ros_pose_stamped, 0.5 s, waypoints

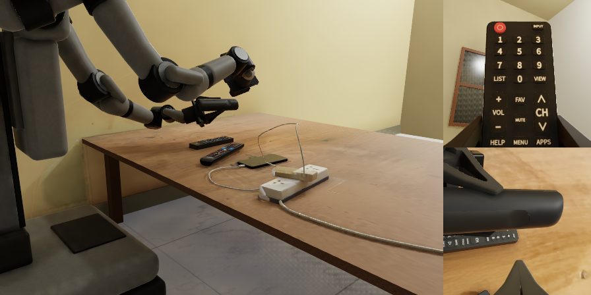R 606 -46 198, 31 75 -58, 95 -18 27, 0. L 600 28 151, 74 -60 31, 5 51 86, 45. Camera -258 -1025 341, 62 75 -25, 77 -64 0
right_pose: {position: {x: 0.6055, y: -0.0464, z: 0.1985}, orientation: {x: -0.645, y: -0.614, z: -0.416, w: 0.186}}
right_gripper: {position: 0.0000}
left_pose: {position: {x: 0.6003, y: 0.0280, z: 0.1507}, orientation: {x: 0.462, y: 0.362, z: 0.178, w: 0.790}}
left_gripper: {position: 0.0446}

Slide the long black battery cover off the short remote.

right_pose: {position: {x: 0.6165, y: -0.0236, z: 0.1962}, orientation: {x: -0.663, y: -0.590, z: -0.402, w: 0.228}}
left_pose: {position: {x: 0.6009, y: 0.0288, z: 0.1577}, orientation: {x: 0.448, y: 0.355, z: 0.177, w: 0.801}}
left_gripper: {position: 0.0000}
